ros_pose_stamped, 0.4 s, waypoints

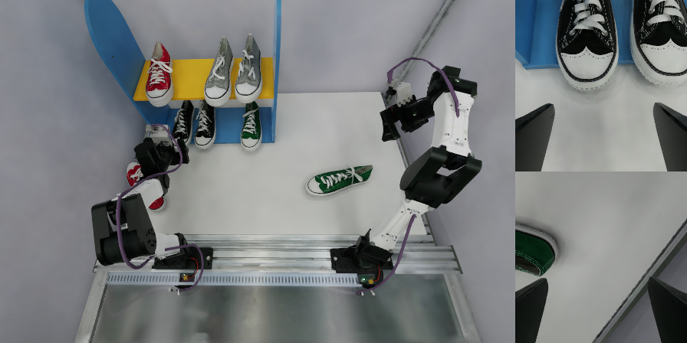R 398 -434 188, 39 23 -89, 50 -87 -1, 85. L 390 367 110, 94 -3 -35, -3 -100 -1, 85. Camera -110 24 859, 47 3 -88, 0 -100 -3
right_pose: {position: {x: 0.3984, y: -0.4337, z: 0.1878}, orientation: {x: -0.940, y: -0.252, z: -0.223, w: 0.063}}
right_gripper: {position: 0.0853}
left_pose: {position: {x: 0.3900, y: 0.3671, z: 0.1096}, orientation: {x: 0.820, y: -0.018, z: 0.572, w: 0.004}}
left_gripper: {position: 0.0852}

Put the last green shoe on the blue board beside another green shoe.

right_pose: {position: {x: 0.3984, y: -0.4337, z: 0.1878}, orientation: {x: -0.939, y: -0.253, z: -0.223, w: 0.063}}
right_gripper: {position: 0.0862}
left_pose: {position: {x: 0.3499, y: 0.1908, z: 0.0976}, orientation: {x: 0.844, y: -0.157, z: 0.504, w: 0.096}}
left_gripper: {position: 0.0862}
